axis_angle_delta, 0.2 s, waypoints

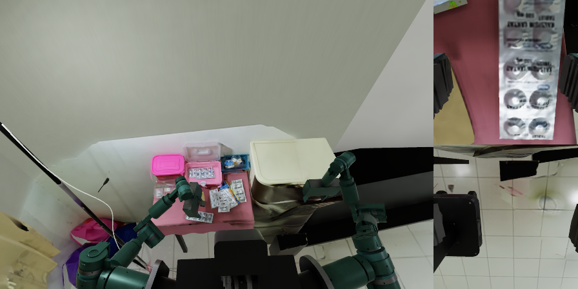R 377 -444 143, 2 0 -100, 1 -100 0, 80. L 385 140 47, -3 -22 -98, -98 19 -1, 70. Camera -126 46 1221, 63 -1 -77, -4 -100 -2

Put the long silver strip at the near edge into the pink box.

right position: 0.0 0.0 0.0; rotation: -0.24 -0.83 0.51 0.1
left position: -2.2 0.3 -0.9; rotation: 0.31 0.86 -0.41 0.3; gripper: 6.9
